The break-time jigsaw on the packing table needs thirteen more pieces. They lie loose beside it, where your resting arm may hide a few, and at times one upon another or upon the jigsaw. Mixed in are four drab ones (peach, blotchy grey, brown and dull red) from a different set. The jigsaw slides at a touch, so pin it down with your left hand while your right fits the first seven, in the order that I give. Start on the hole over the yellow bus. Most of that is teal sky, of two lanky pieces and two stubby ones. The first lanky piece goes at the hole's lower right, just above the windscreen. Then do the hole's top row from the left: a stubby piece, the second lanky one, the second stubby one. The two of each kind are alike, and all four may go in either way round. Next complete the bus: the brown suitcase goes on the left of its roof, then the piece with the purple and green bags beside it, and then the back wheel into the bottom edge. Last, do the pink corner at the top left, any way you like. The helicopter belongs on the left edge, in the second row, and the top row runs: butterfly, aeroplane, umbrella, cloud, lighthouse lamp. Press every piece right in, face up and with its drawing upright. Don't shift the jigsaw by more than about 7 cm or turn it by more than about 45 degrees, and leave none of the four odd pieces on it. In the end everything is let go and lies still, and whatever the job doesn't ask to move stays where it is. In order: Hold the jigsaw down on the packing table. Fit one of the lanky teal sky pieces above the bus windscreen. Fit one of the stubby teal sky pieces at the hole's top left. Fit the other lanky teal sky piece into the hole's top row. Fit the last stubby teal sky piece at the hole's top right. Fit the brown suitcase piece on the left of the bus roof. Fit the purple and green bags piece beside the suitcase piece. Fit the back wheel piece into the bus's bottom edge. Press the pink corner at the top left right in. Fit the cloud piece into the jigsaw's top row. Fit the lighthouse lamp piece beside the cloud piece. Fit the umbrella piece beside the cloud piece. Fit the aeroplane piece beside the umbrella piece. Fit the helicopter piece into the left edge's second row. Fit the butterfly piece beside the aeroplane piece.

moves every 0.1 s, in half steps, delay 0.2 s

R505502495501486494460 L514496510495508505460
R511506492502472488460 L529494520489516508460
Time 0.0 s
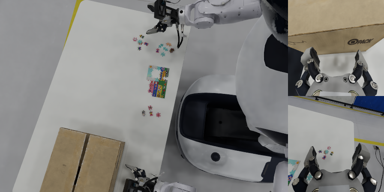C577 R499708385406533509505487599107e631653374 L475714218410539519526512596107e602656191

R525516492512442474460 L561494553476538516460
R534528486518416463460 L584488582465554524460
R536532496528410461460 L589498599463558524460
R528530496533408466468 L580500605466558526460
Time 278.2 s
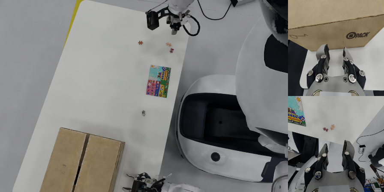C577 R532714378501600498493502600043e591617416 L481714217410539520526512596041e574634163

hold
hold
hold
hold
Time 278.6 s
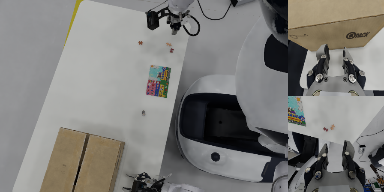C577 R532714377501600498493502600043e591617416 L481714217410539520526512596041e574634163

hold
hold
hold
hold
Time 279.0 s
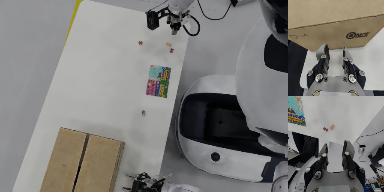C577 R532714377501600498493502600043e591617416 L481714217410539520526512596041e574634163

done
